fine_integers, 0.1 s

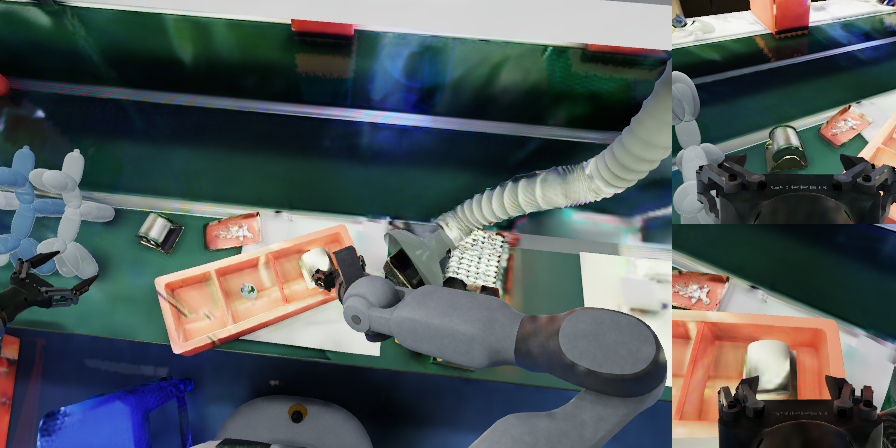R 466 -83 114, 48 27 -84, 48 -88 0, 73. L 376 431 228, 74 -31 -59, -39 -92 0, 102. Camera 164 -123 1120, 37 4 -93, 11 -99 0
46617,-8254,11373,-27867,-7169,-8304,7282,37587,43131,22776,26027,-5284,13190,10180

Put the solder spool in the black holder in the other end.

48444,-12518,13105,-27977,-7108,-8282,5223,43123,40802,19170,26009,-5352,13072,10180
